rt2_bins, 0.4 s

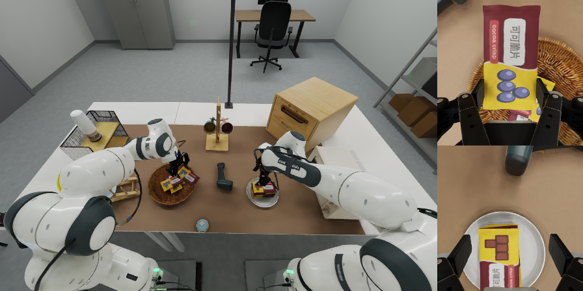R 406 -172 129, -2 36 -93, 100 1 -2, 87. L 440 225 123, -17 -22 -96, -82 57 1, 66. Camera -81 17 964, 65 1 -76, 1 -100 -1

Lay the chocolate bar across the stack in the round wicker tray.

0 124 96 115 126 128 129 0 135 162 119 125 129 94 179
